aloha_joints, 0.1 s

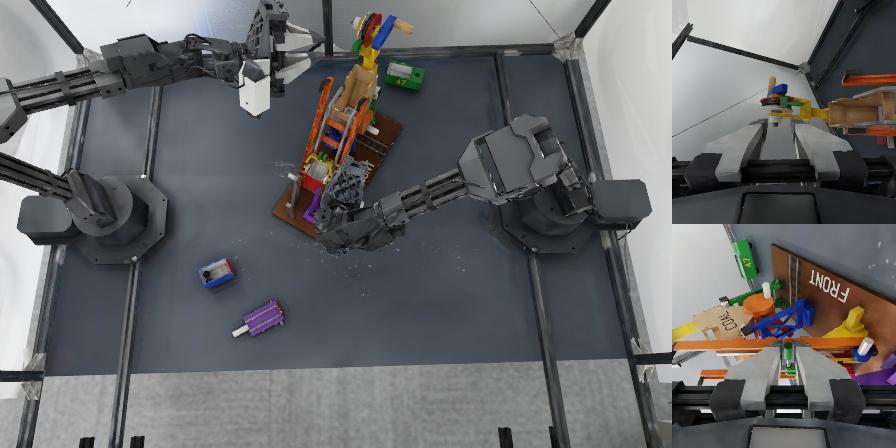R joints 12 34 -6 -49 93 -129, 56 -32 122, 81 -19 -56, -49 32 -81, 9. L joints 28 -11 25 85 -11 -7, 192 18 341, 25 -94 -23, -34 14 -93, 25. Camera -319 -13 968, 30 1 -95, -2 -100 -1
[0.493, -0.198, 0.443, 1.488, -0.196, -0.127, 0.40, 0.206, 0.599, -0.104, -0.854, 1.627, -2.259, 0.14]

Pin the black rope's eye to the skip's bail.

[0.521, -0.176, 0.423, 1.561, -0.267, -0.142, 0.40, 0.206, 0.599, -0.104, -0.854, 1.627, -2.259, 0.00]
